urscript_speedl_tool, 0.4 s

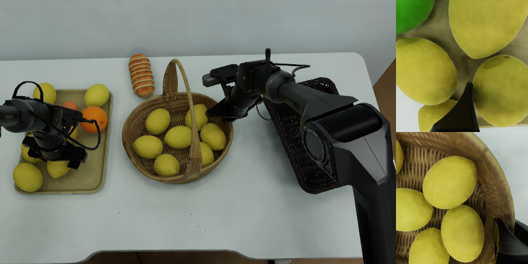R 95 780 456, -14 99 10, 91 9 39, 8. L -318 809 346, -12 99 2, 97 12 -23, 70. Camera 849, 2 88 47, 100 -2 0

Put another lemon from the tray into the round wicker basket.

speedl(in_tool([-0.001, 0.000, 0.000, 0.00, 0.00, 0.00]), a=5) # right
rq_move(255) # right
speedl(in_tool([-0.002, 0.003, 0.011, -0.02, 0.01, 0.00]), a=5) # left
rq_move(154) # left
